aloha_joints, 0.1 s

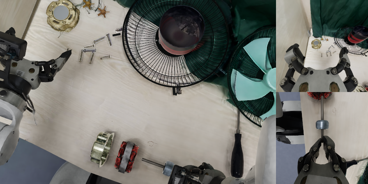R joints 23 -102 -102 -124 11 18 -48, 203 -138 46, 2 54 -84, 100 -1 1, 6. L joints 118 -80 -94 -132 79 2 -23, 388 280 205, 95 -1 -31, -1 -100 0, 120. Camera 236 4 926, 15 5 -99, 32 -95 0
[2.066, -1.402, -1.634, -2.297, 1.377, 0.042, -0.400, 1.00, 0.400, -1.782, -1.788, -2.172, 0.187, 0.306, -0.843, 0.05]

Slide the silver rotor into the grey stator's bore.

[2.066, -1.402, -1.634, -2.297, 1.377, 0.042, -0.400, 1.00, 0.396, -1.816, -1.721, -2.159, 0.222, 0.289, -0.805, 0.00]
